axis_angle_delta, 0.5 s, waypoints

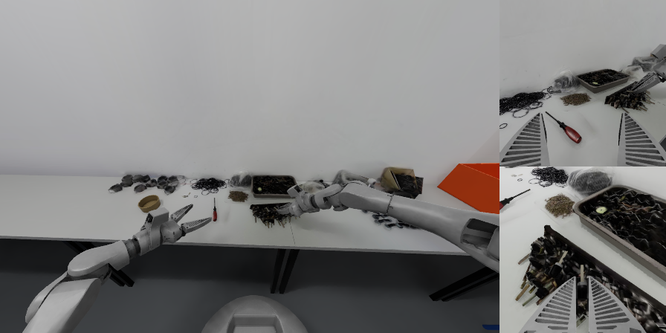R 586 -147 40, 46 45 -76, 70 -71 0, 17. L 474 252 153, 78 -54 -31, -57 -82 1, 119. Base. Camera 49 25 672, 84 0 -54, 0 -100 0

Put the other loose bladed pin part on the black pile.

right position: -0.1 0.2 0.0; rotation: -0.18 -0.10 0.98 0.1; gripper: 3.9
left position: 0.0 0.0 0.0
base: 0.0 0.0 0.0
